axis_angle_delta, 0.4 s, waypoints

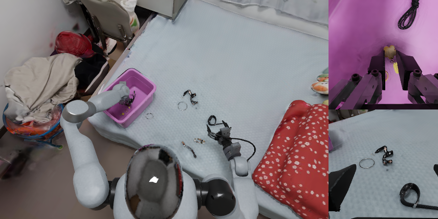R 408 -334 222, 91 27 -31, 28 -96 0, 98. L 611 228 28, 19 -1 -98, 0 -100 1, 17. Camera -29 -13 1337, 42 -2 -91, 1 -100 2

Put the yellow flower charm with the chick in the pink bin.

left position: 0.0 0.1 -0.6; rotation: 0.64 -0.77 0.09 0.2; gripper: 0.0
